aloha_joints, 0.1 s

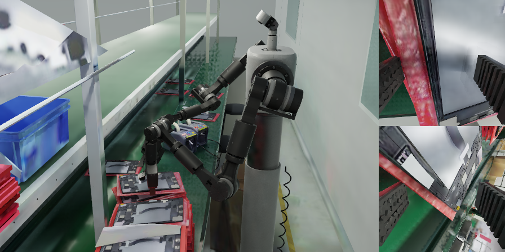R joints -44 107 37 -42 56 38 -129, 560 236 145, 28 75 -60, 19 57 80, 63. L joints -105 -78 109 -113 -31 111 -50, 488 381 131, 8 -25 -97, 30 -92 26, 65. Camera 125 1767 930, 13 -93 -34, -99 -14 0
[-1.837, -1.356, 1.908, -1.969, -0.539, 1.945, -0.868, 0.81, -0.771, 1.869, 0.649, -0.737, 0.981, 0.660, -2.259, 0.78]

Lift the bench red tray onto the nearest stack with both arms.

[-1.837, -1.354, 1.899, -1.962, -0.544, 1.936, -0.855, 0.76, -0.753, 1.886, 0.629, -0.701, 1.016, 0.641, -2.263, 0.75]
